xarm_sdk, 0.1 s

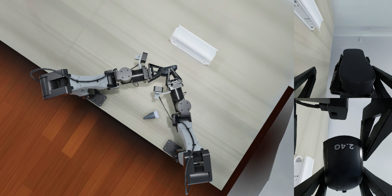R 308 -1 237, 63 78 5, -4 -3 100, 52. L 285 30 218, 70 -71 -9, 6 -6 100, 98. Camera 105 -10 1157, 4 3 -100, 56 -83 0
right.set_servo_cartesian([308.4, -1.2, 237.2, 87.3, 0.6, 141.0])
right.set_gripper_position(447)
left.set_servo_cartesian([285.4, 30.2, 217.6, 95.1, 0.2, 44.6])
left.set_gripper_position(850)

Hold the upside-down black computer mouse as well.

right.set_servo_cartesian([307.2, -1.1, 240.0, 86.1, 0.5, 141.2])
right.set_gripper_position(96)
left.set_servo_cartesian([288.4, 27.4, 236.6, 91.6, 0.4, 45.1])
